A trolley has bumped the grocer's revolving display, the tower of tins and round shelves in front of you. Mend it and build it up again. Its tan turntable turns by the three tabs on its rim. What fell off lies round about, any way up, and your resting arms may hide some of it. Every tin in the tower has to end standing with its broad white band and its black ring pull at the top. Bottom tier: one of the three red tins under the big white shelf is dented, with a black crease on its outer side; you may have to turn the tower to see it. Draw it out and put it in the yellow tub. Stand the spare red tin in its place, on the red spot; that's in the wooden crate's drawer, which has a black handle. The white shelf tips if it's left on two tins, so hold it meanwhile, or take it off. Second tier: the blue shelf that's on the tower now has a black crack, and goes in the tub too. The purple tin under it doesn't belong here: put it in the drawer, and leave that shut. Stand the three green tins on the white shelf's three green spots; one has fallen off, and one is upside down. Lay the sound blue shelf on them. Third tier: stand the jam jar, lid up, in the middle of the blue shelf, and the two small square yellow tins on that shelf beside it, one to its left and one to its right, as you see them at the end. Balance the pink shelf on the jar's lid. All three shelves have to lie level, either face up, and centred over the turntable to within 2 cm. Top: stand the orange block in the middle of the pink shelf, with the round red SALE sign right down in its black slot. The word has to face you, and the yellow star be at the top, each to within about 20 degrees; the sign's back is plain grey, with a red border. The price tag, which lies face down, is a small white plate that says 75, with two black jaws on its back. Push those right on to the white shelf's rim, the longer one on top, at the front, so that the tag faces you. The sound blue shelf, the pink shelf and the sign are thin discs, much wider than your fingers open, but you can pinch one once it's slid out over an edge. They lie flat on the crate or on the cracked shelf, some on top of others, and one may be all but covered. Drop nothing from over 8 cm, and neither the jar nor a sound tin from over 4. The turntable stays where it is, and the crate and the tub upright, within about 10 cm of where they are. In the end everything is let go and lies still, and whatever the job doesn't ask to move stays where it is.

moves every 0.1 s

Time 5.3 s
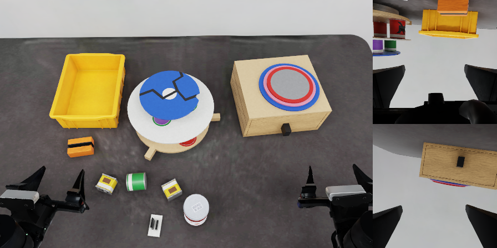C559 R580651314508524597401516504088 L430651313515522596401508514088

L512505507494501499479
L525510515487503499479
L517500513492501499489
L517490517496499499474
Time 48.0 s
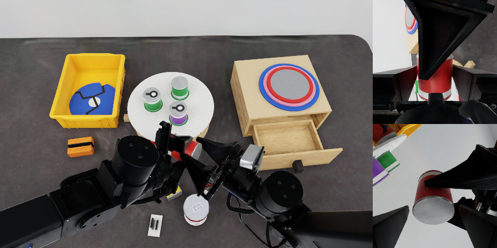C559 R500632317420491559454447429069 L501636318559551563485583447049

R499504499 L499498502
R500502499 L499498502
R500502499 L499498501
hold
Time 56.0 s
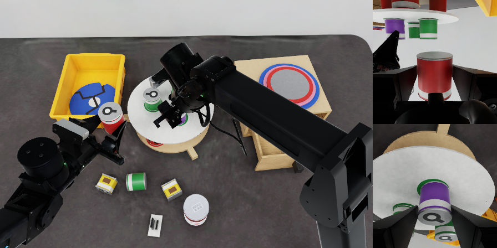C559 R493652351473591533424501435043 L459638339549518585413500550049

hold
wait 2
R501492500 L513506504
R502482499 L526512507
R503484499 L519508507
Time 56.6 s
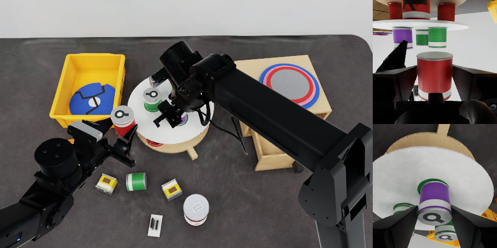C559 R493651351474591531424501435043 L465642339551520584415501552049

R509486498501502501490 L518502510
R517489496501504501490 L524504512502498499490
R520487496501505501490 L530509511
R526489496502507501490 L522510510
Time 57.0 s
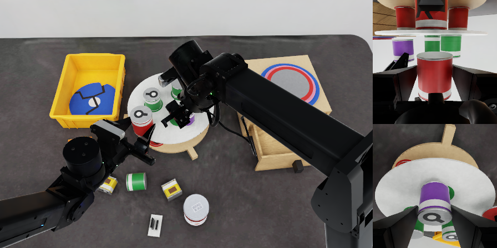C559 R500649349476592532421501439043 L476647342551520583415501552049

R533492493502509501490 L514508509502498499490
R535493493502510501490 L510508507502498499490
R535493494503510502490 L506503505
R535494494503509502490 L501498504
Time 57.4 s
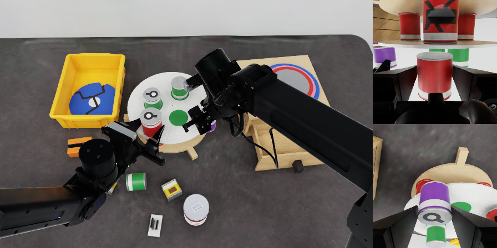C559 R512650345480592534415501447043 L479651343551520584415501552049

R534495494502509501490 L499496504
R534495495502509501490 L499497503
R534497493503509501490 L499498503
R534497494503509501490 L499498502
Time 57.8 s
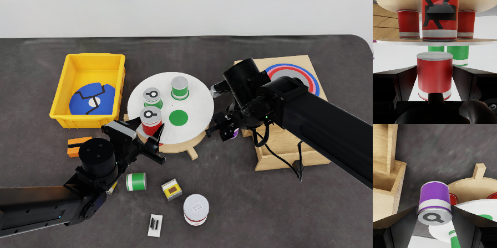C559 R526652342484592536409501457043 L479650344551519584414501551049

R534497495503509501490
R535497496503509501490
R535498496502509501490
R535500498503509501490
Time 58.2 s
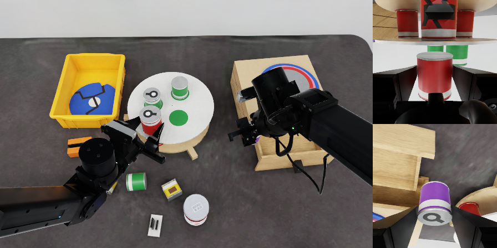C559 R539654339489592537405501468043 L479649344550518585414501551049

R535502499503509501490
R531502500502508501490
R529505505502508501490
R528510510503508501490
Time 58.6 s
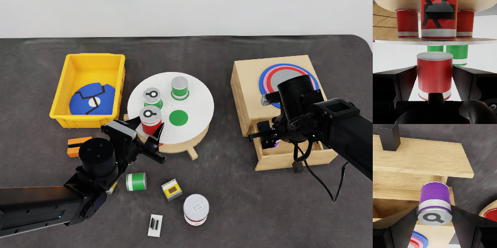C559 R554659338494592539402501482043 L479649344550518585414501551049

R517505509503505501490
R512506511503503501490
R510508513503503501490
R512511512502503500490
